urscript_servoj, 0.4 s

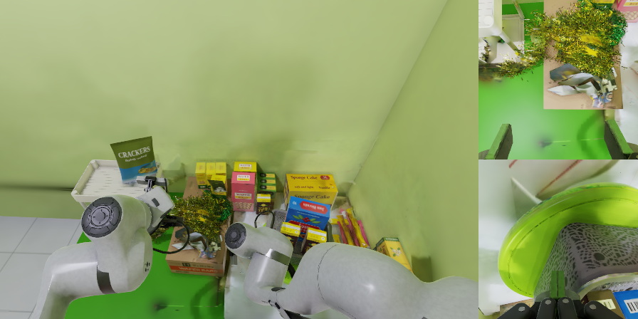R joints 15 -9 25 -150 -33 133 -27, 365 -60 162, 25 -39 -88, 97 10 23, 1. L joints 4 -63 6 -161 3 127 10, 351 302 401, 50 1 -87, -1 -100 -2, 90. Camera -44 60 1073, 70 1 -71, 3 -100 1
servoj([0.2598, -0.1638, 0.4422, -2.6192, -0.5715, 2.3160, -0.4713]) # right
rq_move(254) # right
servoj([0.0698, -1.1060, 0.0999, -2.8102, 0.0438, 2.2250, 0.1773]) # left
rq_move(1) # left

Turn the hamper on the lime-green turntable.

servoj([0.2258, 0.0466, 0.4158, -2.3626, -0.5024, 2.1798, -0.4297]) # right
